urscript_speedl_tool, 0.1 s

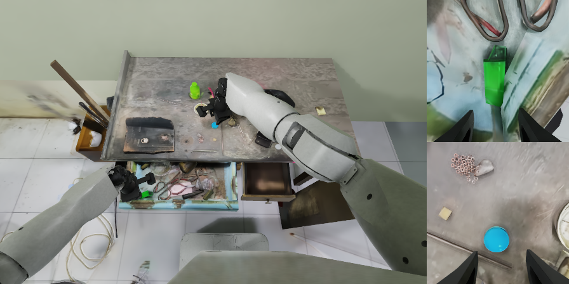R 8 826 490, -24 97 -11, -44 -1 90, 47. L -330 906 172, 3 100 -9, 38 -10 -92, 43. Base. Head 0 66. Camera 879, 0 91 41, 100 0 0

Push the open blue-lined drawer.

speedl(in_tool([0.000, 0.000, 0.000, 0.00, 0.00, 0.00]), a=5) # right
rq_move(120) # right
speedl(in_tool([0.005, 0.005, -0.016, 0.11, 0.00, 0.05]), a=5) # left
rq_move(137) # left
set_base([0.000, 0.000, -0.01])
set_head([0.00, 0.00])
